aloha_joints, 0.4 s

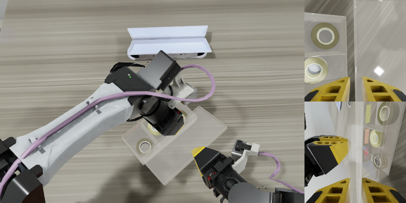R joints 76 53 20 3 35 106, 159 -61 151, 73 55 -41, -30 -27 -91, 11. L joints -44 104 82 -51 23 1, 243 -12 132, -7 -47 -88, -73 -58 37, 13. Camera 39 51 766, 39 -2 -92, -4 -100 0
[-0.766, 1.811, 1.427, -0.891, 0.403, 0.017, 0.14, 1.324, 0.918, 0.343, 0.053, 0.610, 1.855, 0.12]

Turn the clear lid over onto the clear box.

[-0.736, 1.790, 1.486, -0.971, 0.399, 0.052, 0.15, 1.324, 0.908, 0.346, 0.064, 0.606, 1.860, 0.00]
